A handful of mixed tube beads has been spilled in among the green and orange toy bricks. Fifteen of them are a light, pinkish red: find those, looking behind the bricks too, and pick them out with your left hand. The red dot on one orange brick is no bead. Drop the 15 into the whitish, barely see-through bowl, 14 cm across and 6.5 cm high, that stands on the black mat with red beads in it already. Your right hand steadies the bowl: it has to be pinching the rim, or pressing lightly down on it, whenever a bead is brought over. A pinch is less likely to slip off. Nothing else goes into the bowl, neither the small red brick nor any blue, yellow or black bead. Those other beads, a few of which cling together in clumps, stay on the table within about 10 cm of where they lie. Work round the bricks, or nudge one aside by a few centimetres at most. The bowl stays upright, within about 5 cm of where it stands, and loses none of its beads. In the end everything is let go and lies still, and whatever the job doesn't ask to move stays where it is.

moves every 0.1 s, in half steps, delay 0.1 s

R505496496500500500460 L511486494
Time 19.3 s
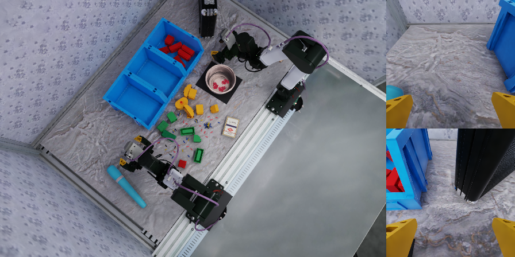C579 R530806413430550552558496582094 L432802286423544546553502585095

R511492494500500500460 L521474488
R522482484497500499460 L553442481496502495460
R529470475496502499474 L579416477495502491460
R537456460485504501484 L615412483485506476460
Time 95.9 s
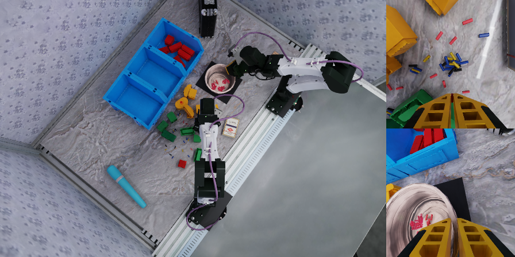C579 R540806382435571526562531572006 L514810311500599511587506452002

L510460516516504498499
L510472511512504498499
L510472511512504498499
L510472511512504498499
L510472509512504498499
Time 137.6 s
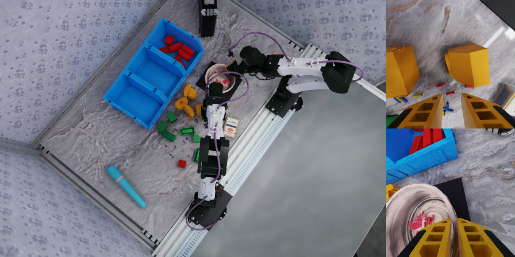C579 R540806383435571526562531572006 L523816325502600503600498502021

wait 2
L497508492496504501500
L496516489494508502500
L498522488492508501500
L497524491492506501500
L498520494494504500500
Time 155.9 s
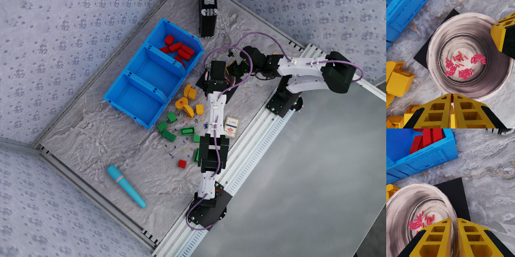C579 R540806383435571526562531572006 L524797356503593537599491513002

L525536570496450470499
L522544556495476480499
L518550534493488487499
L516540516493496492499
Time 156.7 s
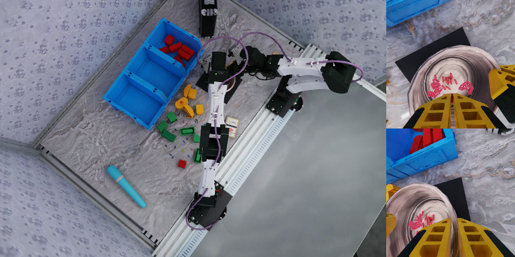C579 R540806383435571526562531572006 L527801368506592538584475548002

L510520505496502495499
L510520503496502495499
L507514502
L504506501
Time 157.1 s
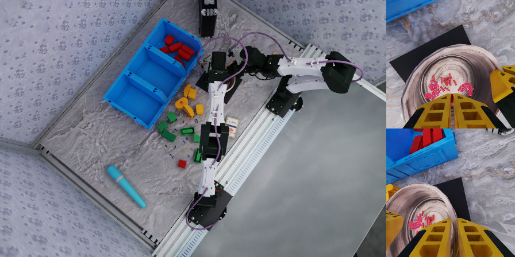C579 R540806383435571526562531572006 L528804368508593536584474548002

hold
L501496502
hold
hold
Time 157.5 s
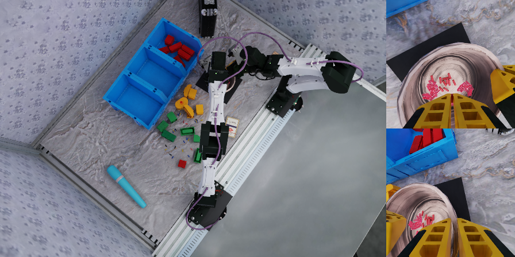C579 R540806383435571526562531572006 L528804368509593536584474548002

hold
hold
L499498498499500503514
L499496498499500503508
L498480494503500501505
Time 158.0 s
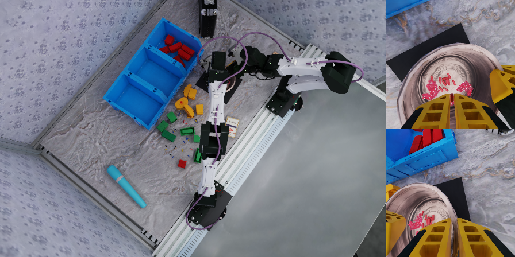C579 R540806383435571526562531572006 L528804368509593536584474548008

L496466489504500501500
L492434454507500502511
L491402420509500501511
L490396374512524511507
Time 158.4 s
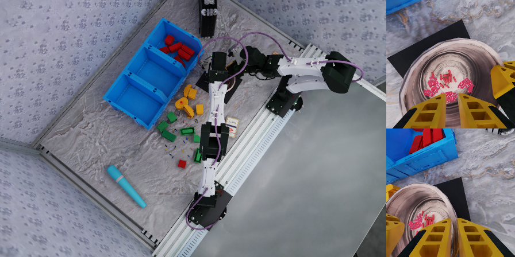C579 R540806383435571526562531572006 L529804367509593535584474548014

L494398356520546521500
L496458349521582535500
L499514365520608546500
L498568403514612546500
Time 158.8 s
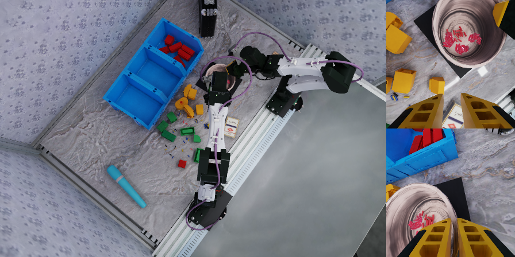C579 R540806383435571526562531572006 L528794338509594533594481527020

L497592437509606543500
L496584478504576530500
L497574499498548520500
L495562515498526513500
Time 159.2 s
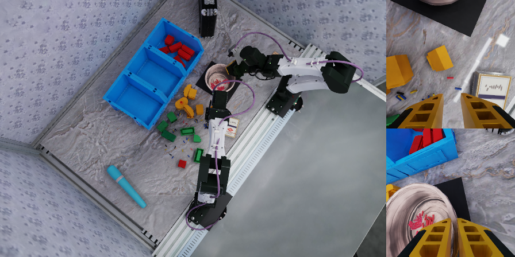C579 R540806383435571526562531572006 L529807324509596525599494485020

L493558511495514510500
L493528511501510508500
L492508513505506507500
L492496513508504506500
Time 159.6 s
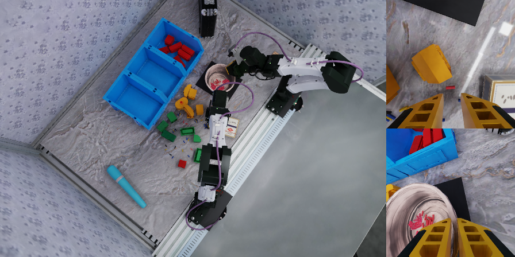C579 R540806383435571526562531572006 L529817324508598518597496476020

L493494515508504506500
L492494513508504506500
L492496513508504506500
L494496513508504506500
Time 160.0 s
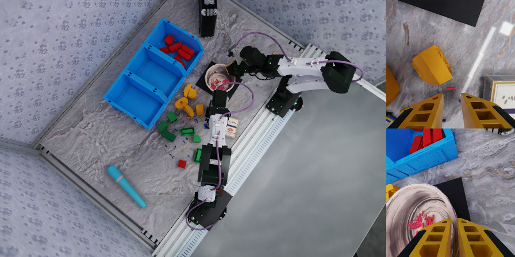C579 R540806383435571526562531572006 L529817325508598519597497475020

L494496508506502504500
L497498503
hold
hold
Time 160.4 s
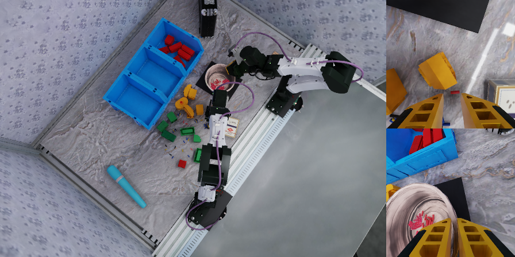C579 R540806383435571526562531572006 L528817327506598521597500474020

L501500496
L501500496
L501500496
L501500496
L501500496
L501500496
L501500496
L501500496
L501498496
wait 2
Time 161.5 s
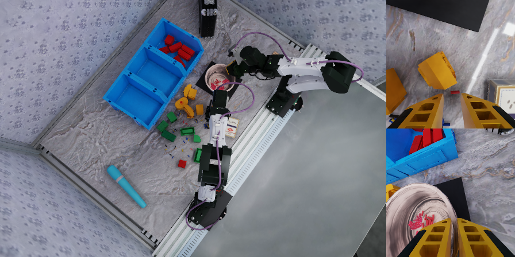C579 R540806383435571526562531572006 L528817326506598521596500474020

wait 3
L502504499497494497500
L504512501496488495500
L504516501495488498500
L504522501493490498500
L503524501491494499500
L502528499491496499500
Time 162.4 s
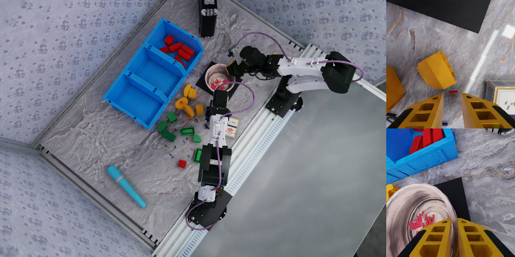C579 R540806383435571526562531572006 L528817326506598521597499477020

L500528500491496499500
L500526500491498499500
L501524502492498501500
L501524502494498500500
